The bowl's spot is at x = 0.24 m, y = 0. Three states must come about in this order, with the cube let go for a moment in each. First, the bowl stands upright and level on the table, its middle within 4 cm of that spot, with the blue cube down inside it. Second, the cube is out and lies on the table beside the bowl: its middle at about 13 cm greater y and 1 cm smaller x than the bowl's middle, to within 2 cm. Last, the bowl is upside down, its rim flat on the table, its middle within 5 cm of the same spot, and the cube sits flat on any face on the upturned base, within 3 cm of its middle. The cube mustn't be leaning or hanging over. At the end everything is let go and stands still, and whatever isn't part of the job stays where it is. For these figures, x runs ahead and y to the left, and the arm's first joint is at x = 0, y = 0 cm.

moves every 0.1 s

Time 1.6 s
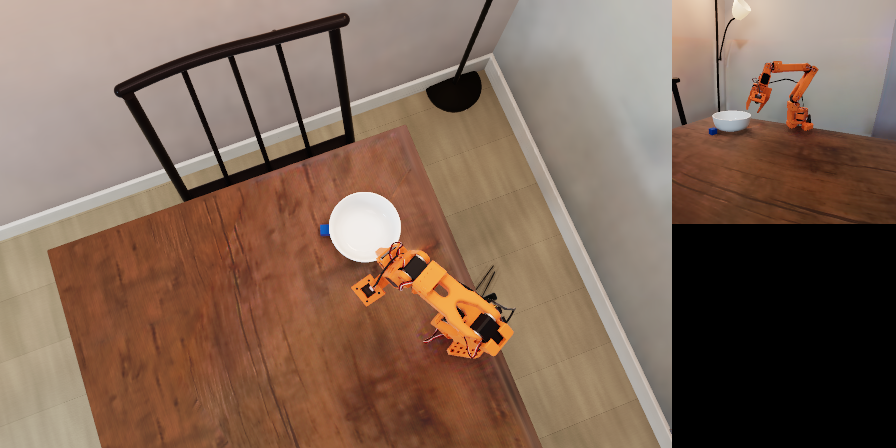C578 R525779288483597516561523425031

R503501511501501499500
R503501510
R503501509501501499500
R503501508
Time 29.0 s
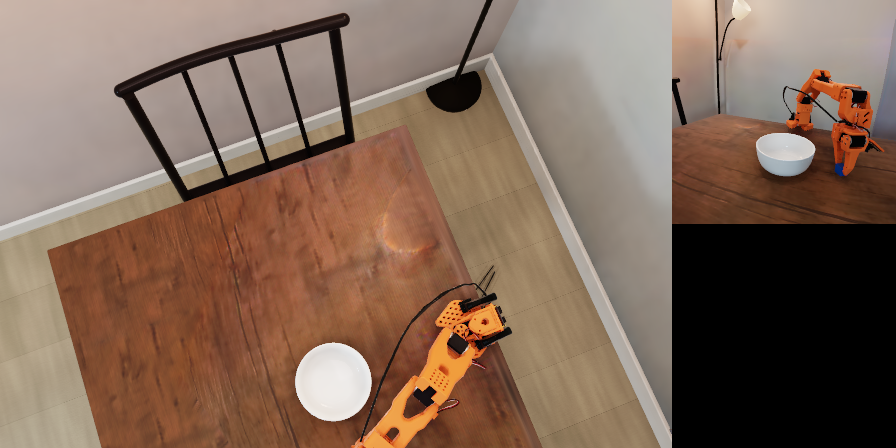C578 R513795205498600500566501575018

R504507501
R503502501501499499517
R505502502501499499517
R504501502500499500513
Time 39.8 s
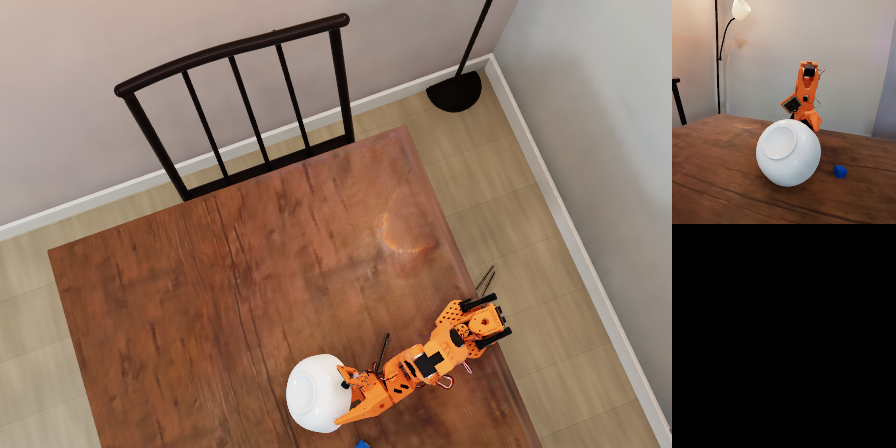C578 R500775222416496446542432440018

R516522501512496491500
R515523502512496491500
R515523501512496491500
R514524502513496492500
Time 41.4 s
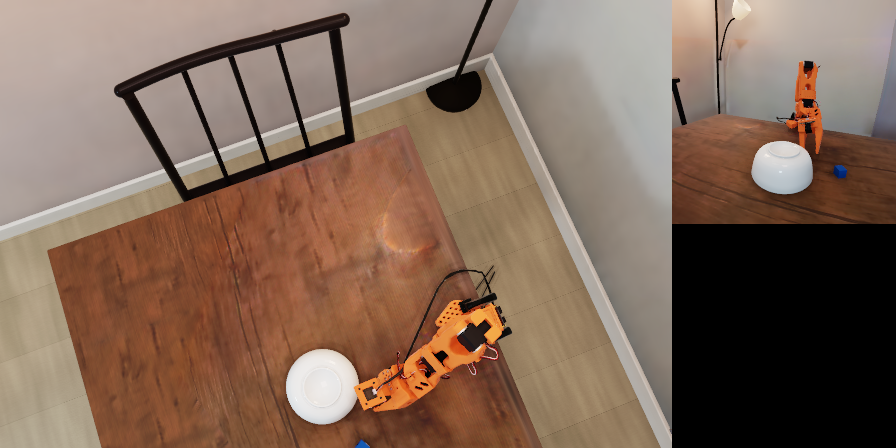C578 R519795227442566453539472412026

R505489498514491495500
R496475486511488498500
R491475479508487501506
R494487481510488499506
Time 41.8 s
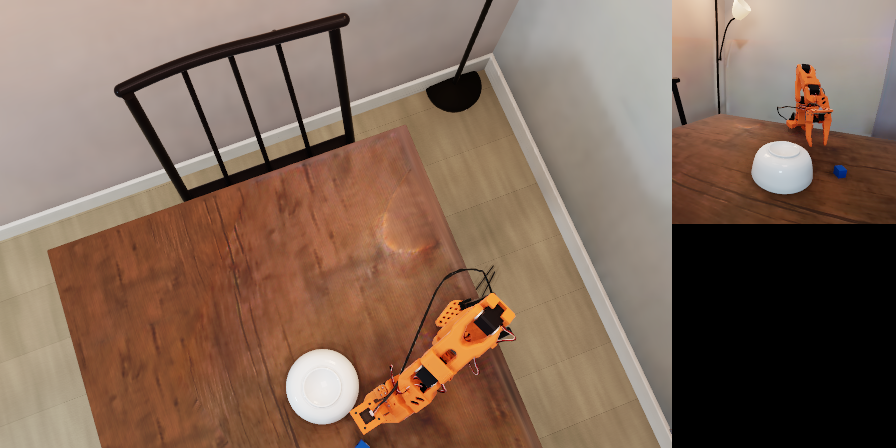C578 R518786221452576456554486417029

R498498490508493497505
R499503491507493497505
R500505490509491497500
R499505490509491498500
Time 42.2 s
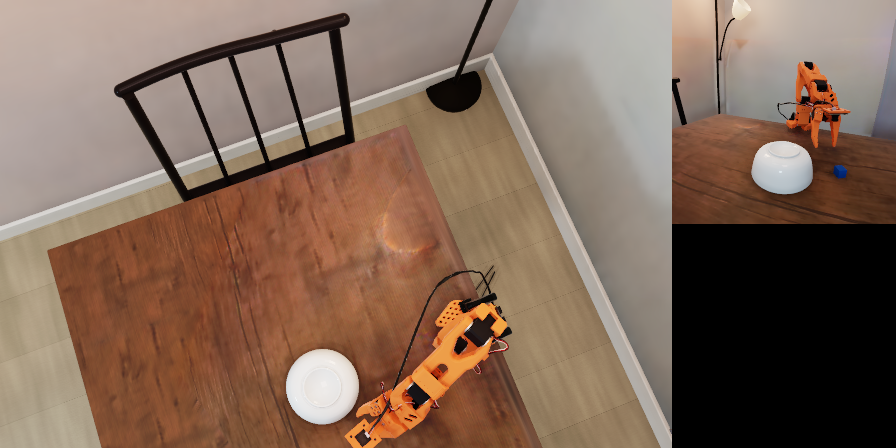C578 R516785216458580458563493423035

R500507492508493497500
R501508494506495497500
R502508496506495498500
R502508497506495498500
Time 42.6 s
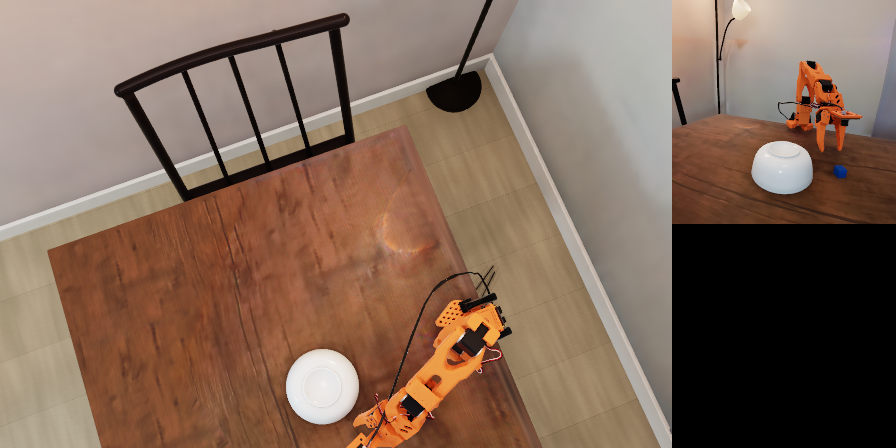C578 R515786212461583459569496427035

R501507497505496498500
R501507496505496498500
R502507498505497498500
R503507501504498497500
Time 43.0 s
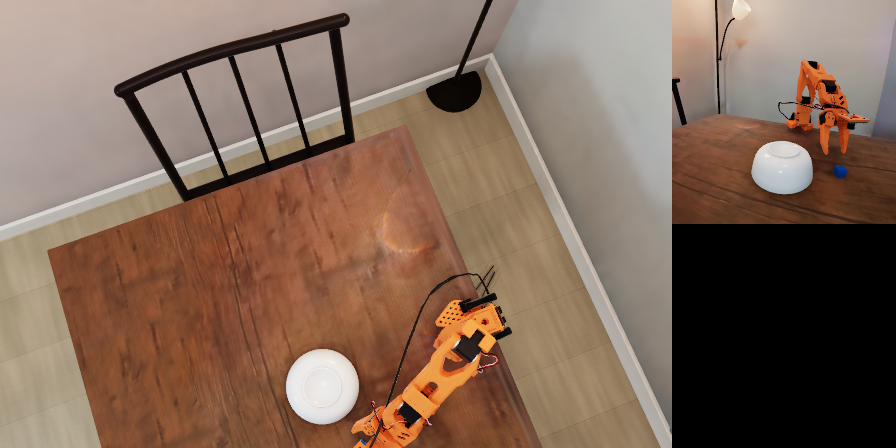C578 R515786210463584460572498430035

R503505502503499498500
R503505503503500498500
R502505503503500498500
R502505503503500498500
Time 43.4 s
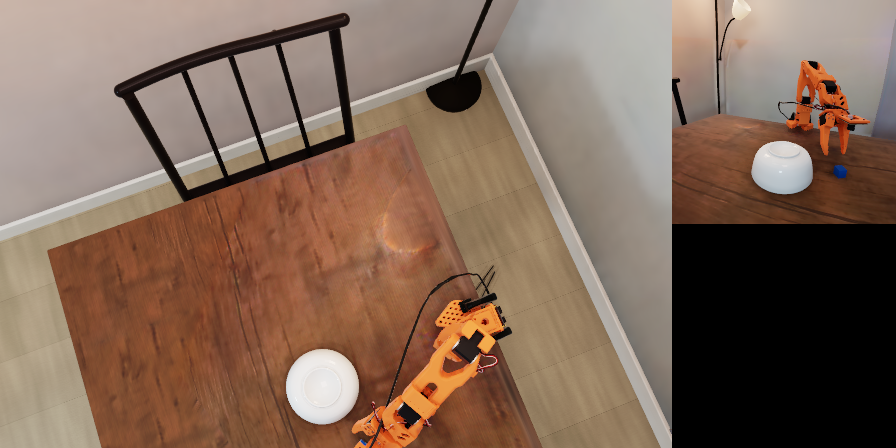C578 R515787210464585461572498430035

R502504502
R501502501
R501502501
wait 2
R498509492502497500500
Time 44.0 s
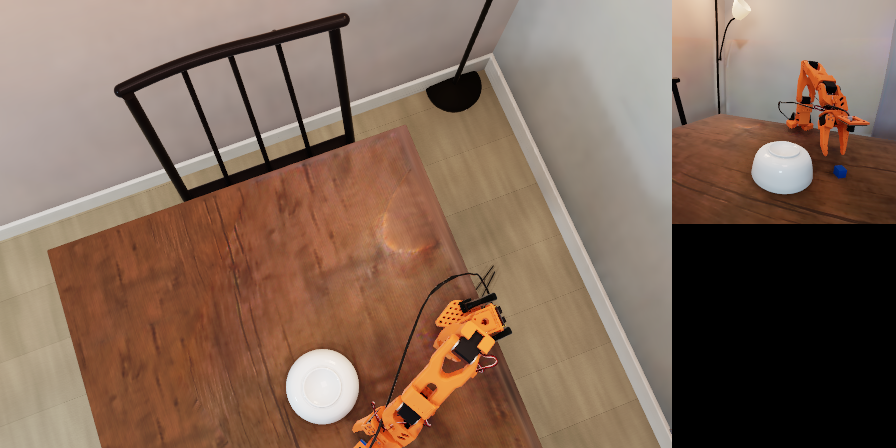C578 R515787211465585462572499430035

R495519484503494500500
R495521488502496501500
R498521496
R497511501500501501486
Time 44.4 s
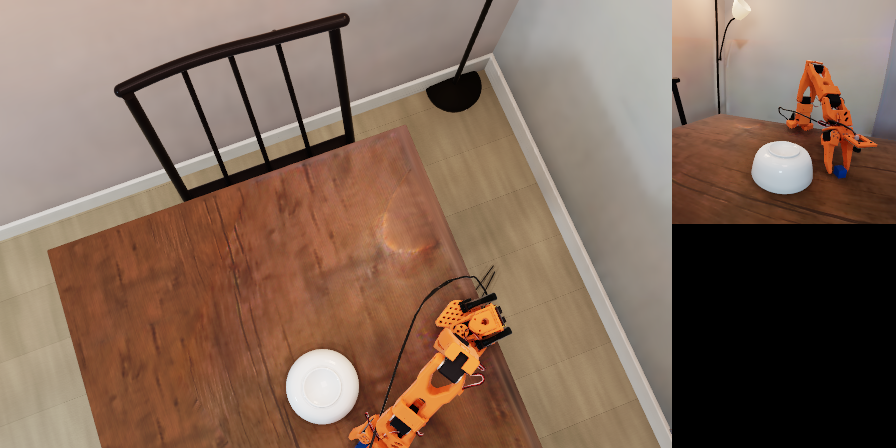C578 R514796207468587464576501435033

R495503505500502501486
R495499503500501501479
R497499501500501501486
R498499501499501501492
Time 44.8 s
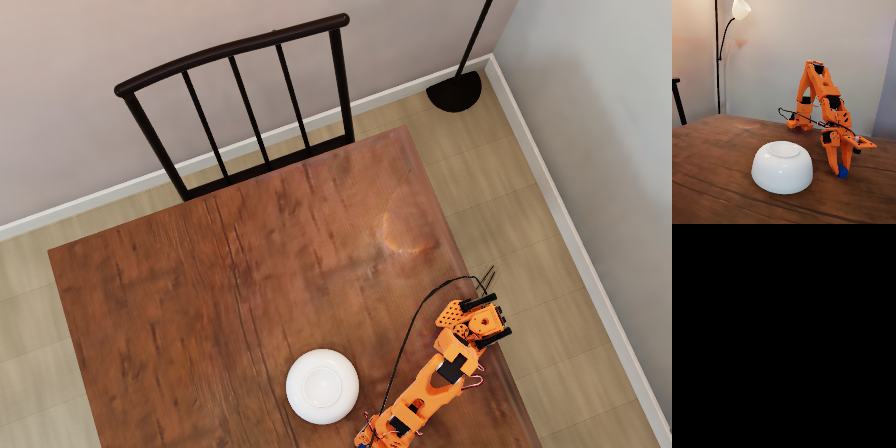C578 R514797207467587463576501435018

R498499501499501500492
R498499500499501500492
R498487500
R499475500
R498468499
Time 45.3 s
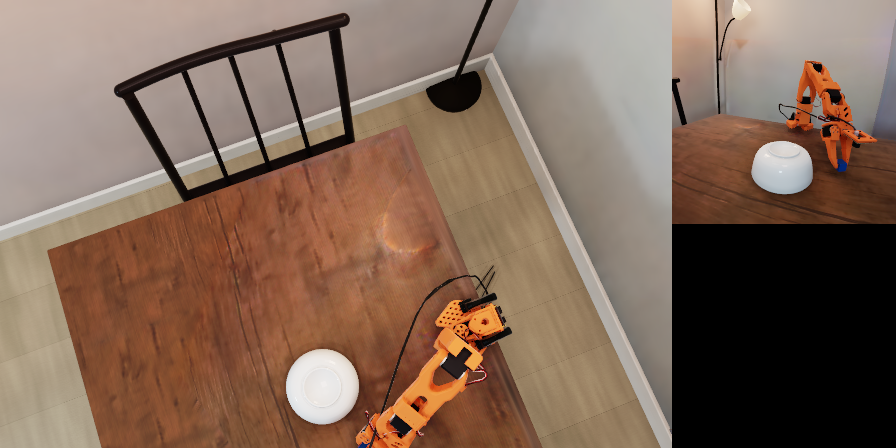C578 R514792208469588465576501435018

R497466498
R498480499
R498492499
R499498500
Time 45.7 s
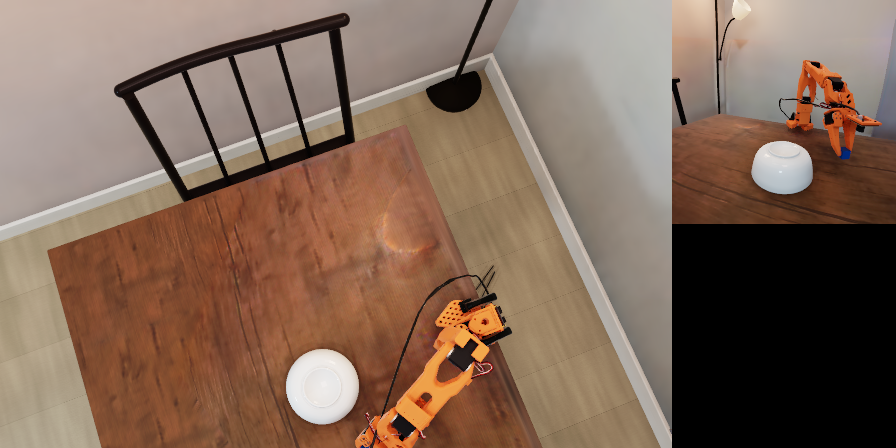C578 R514785207468588464575501434018

R499498500
R499498500
R499498500
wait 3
R489488511500506500490
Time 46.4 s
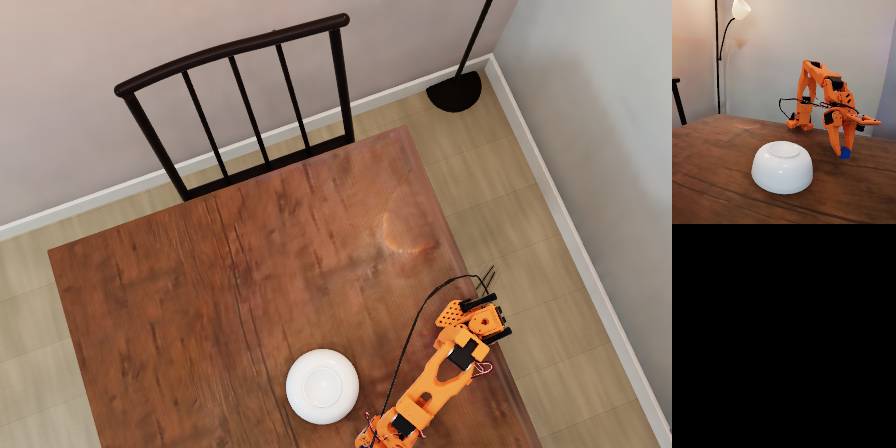C578 R513784208467588465574501433018

R478476522500513500490
R475479526499515501490
R478490527499515501490
R487497519500510500490
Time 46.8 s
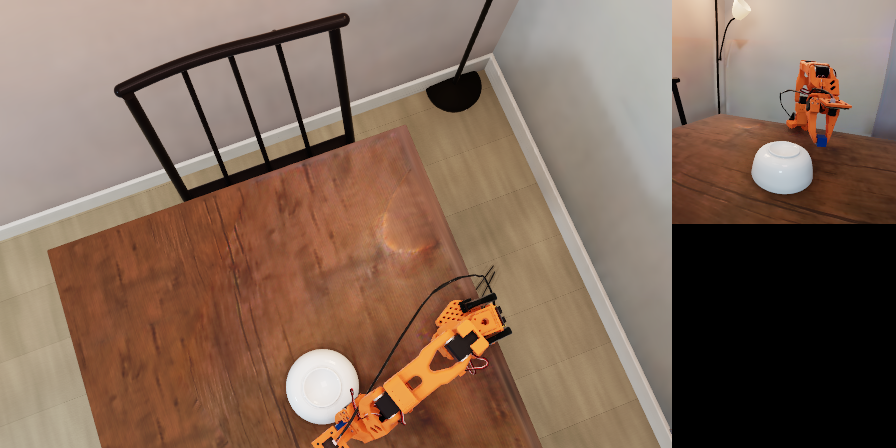C578 R504778219460588472559501419018

R488498519500510501490
R485500525500512500490
R488500521500510500490
R492503516500508500490
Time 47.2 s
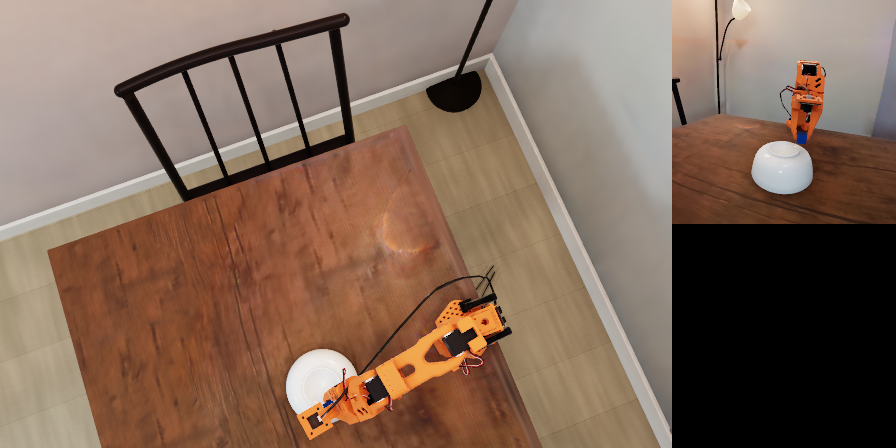C578 R499778227456587478547501412018

R493505517500508500490
R493504516500508500490
R495505513500506500490
R497504509500504500490
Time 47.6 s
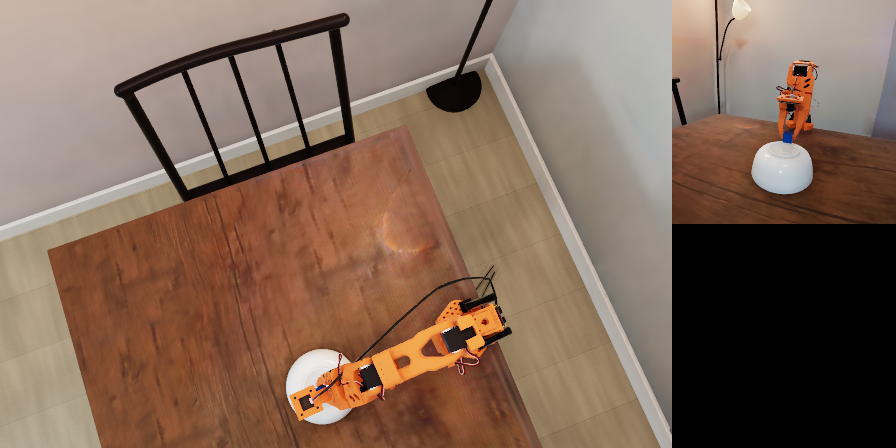C578 R496778233454587482538501407018

R499506505
R499508502
R500509501500501499490
R501509501
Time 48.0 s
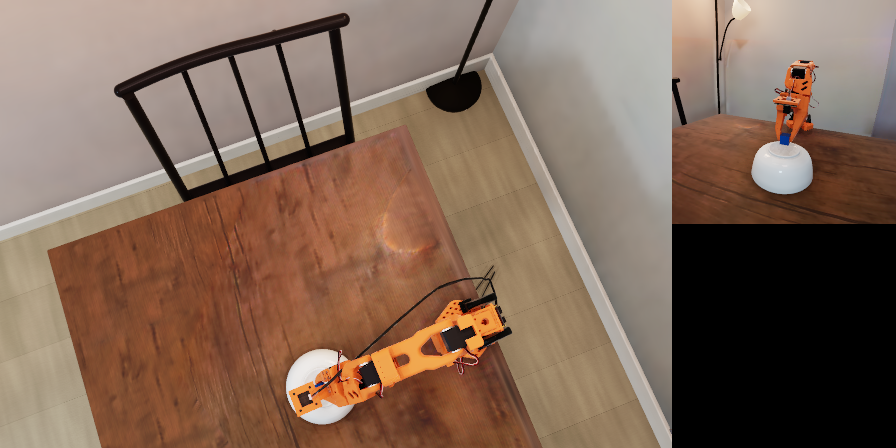C578 R495780234452586482537501407018

R501511502
R501510502
R501507501
R501504500
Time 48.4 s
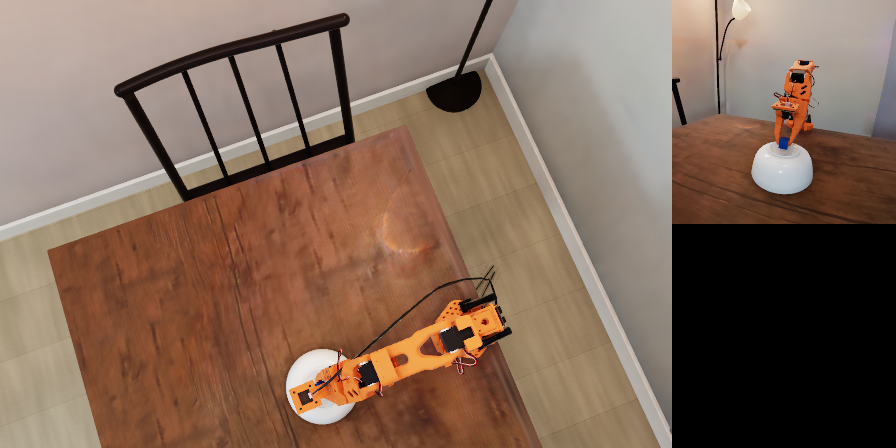C578 R495782235452586483536501407018

R501503500
R500503500
R501503500
R501503500
hold
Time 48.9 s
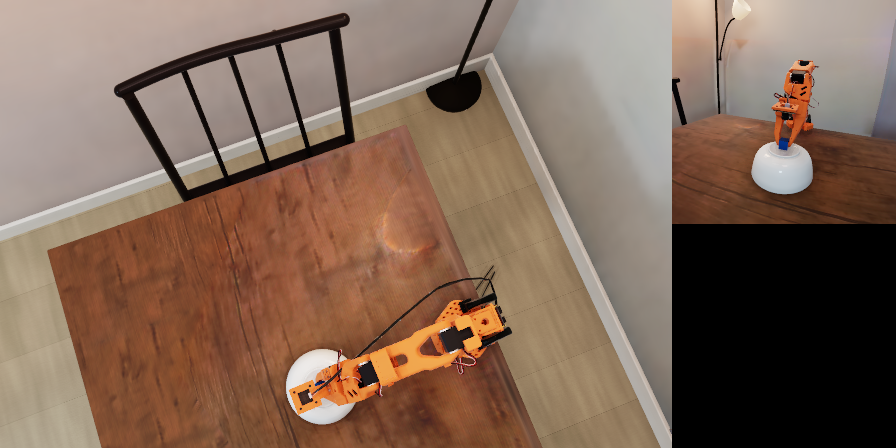C578 R495782235453586483536501407018

hold
hold
hold
hold
R501500497500499500517
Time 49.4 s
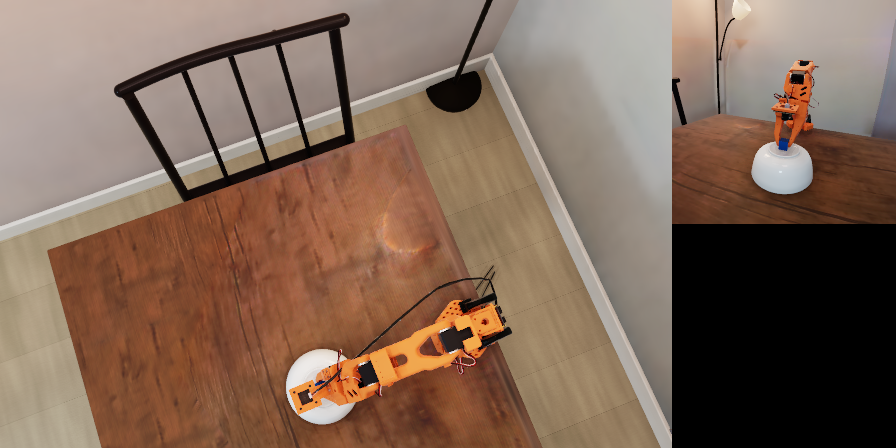C578 R495783235453587483536501407019

R502500495500498500517
R501499496500498500514
R501498498
R508485502
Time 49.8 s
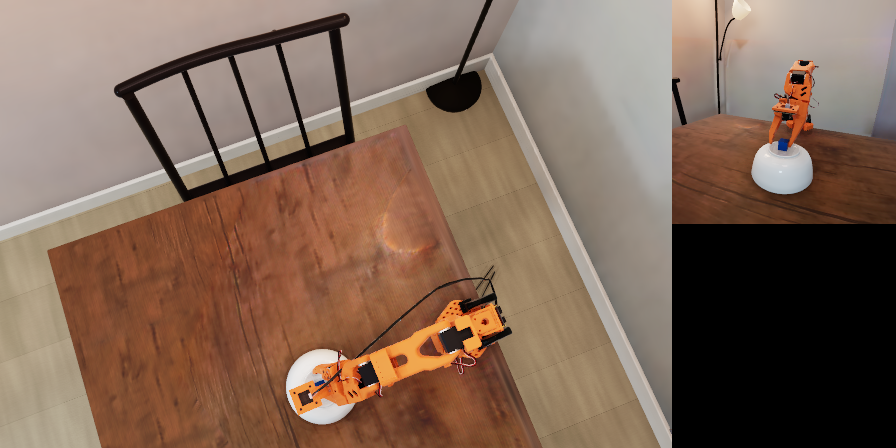C578 R496782235454587483536501407034

R516473504
R521463505499499502506
R525461506499498501506
R514475503
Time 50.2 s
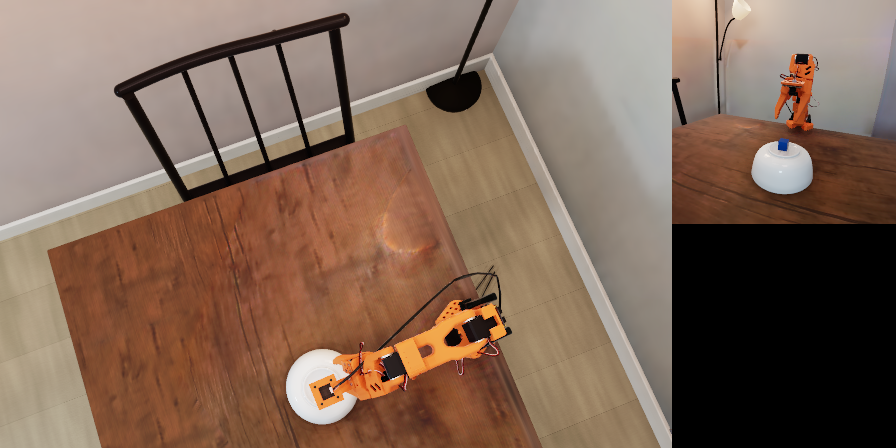C578 R505770237456588483537501407039

R502491499
hold
R501498499
R501498499
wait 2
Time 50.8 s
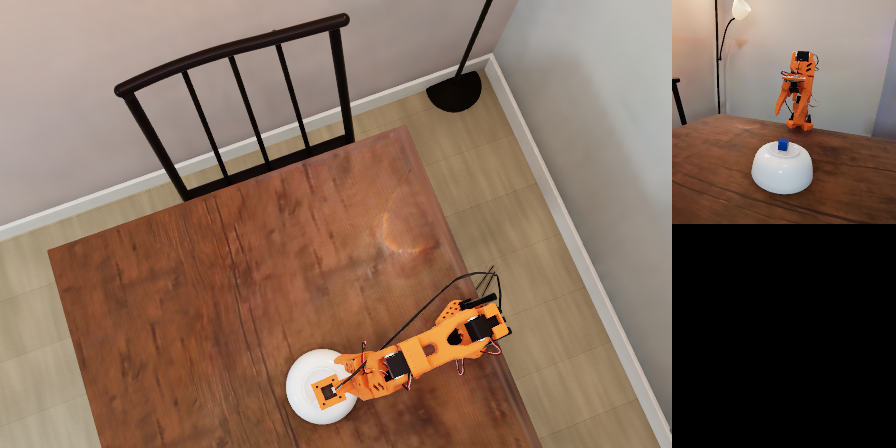C578 R505769237455588483538501407039

hold
hold
hold
hold
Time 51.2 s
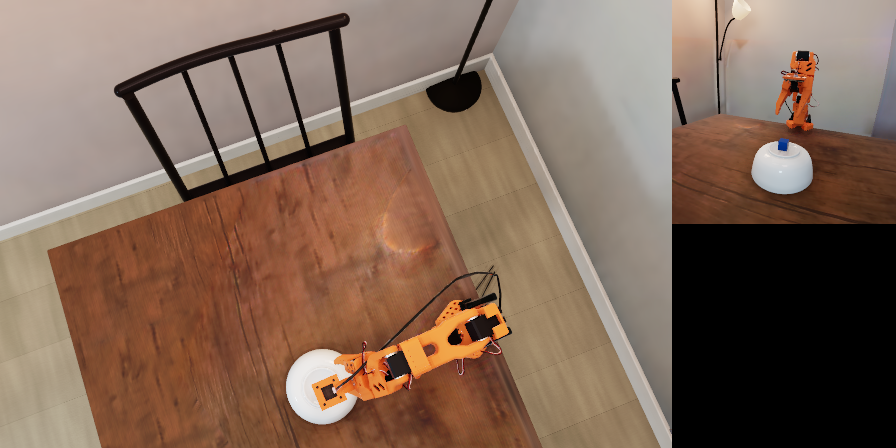C578 R505769237455587482538501407039

hold
hold
hold
hold
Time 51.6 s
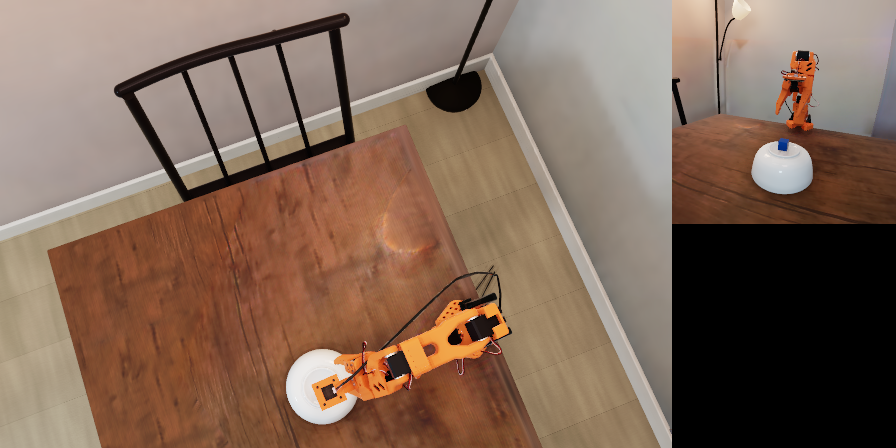C578 R505769237455587482538501407039

hold
hold
hold
hold
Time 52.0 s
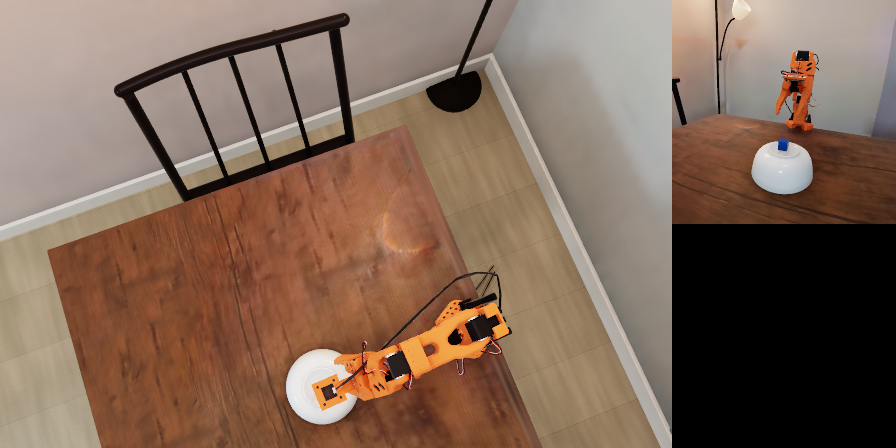C578 R505769237455587482538501407039

done
